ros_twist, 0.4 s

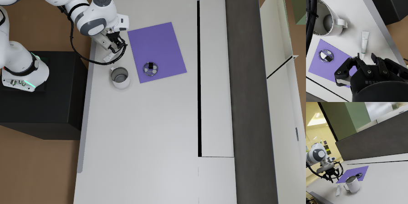R 385 182 90, -1 1 -100, -74 68 1, 50. Camera 591 -474 1210, -1 29 -96, 100 1 0

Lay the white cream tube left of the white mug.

twist: {linear: {x: 0.000, y: 0.001, z: 0.039}, angular: {x: 0.00, y: 0.00, z: 0.00}}
gripper: {position: 0.050}
